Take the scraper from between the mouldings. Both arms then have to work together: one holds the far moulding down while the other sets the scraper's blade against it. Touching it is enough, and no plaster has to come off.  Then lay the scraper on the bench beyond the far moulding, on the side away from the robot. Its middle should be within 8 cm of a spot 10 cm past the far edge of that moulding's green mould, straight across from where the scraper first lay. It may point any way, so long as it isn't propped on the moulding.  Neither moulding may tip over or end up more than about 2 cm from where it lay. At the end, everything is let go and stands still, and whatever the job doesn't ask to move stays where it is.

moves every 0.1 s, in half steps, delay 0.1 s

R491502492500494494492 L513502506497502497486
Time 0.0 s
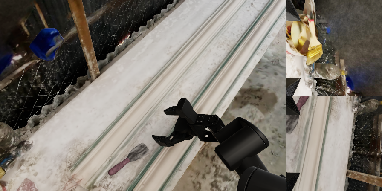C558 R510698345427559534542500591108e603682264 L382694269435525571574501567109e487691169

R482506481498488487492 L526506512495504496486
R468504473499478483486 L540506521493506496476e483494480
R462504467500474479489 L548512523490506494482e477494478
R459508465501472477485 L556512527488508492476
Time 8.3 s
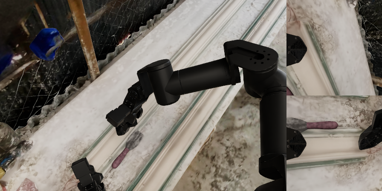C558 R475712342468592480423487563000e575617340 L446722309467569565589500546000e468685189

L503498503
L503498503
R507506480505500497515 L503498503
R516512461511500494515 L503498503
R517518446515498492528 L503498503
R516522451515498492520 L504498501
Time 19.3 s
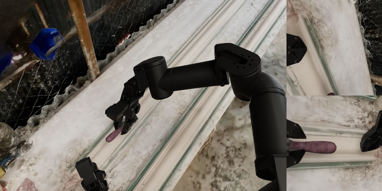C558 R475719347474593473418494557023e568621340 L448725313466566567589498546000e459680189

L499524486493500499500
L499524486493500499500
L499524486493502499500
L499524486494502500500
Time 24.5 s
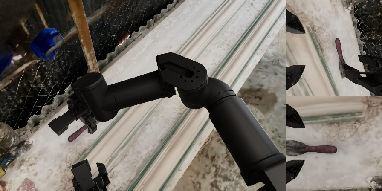C558 R439710350479598508427479565069e531619331 L450710305466568565588499547068e453677185

Re504510501
R501504496
hold
hold
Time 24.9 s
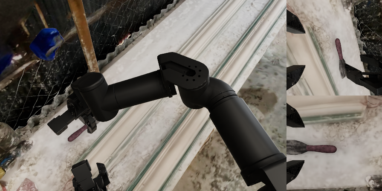C558 R439710350479597508427479565069e532620332 L450710305466568565588499547068e453677185

hold
hold
hold
hold
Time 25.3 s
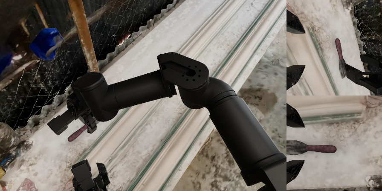C558 R439710350479597508427479565069e532620332 L450710305466568565588499547068e453677185

hold
hold
hold
hold
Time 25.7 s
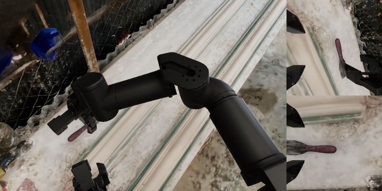C558 R439710350479598508427479565069e532620332 L450710305466568565588499547068e453677185

hold
hold
hold
hold
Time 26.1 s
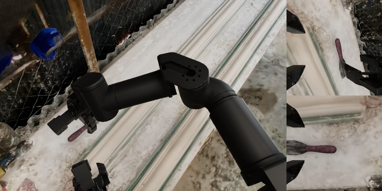C558 R439710350479598508427479565069e532620332 L450710305466568565588499547068e453677185

done
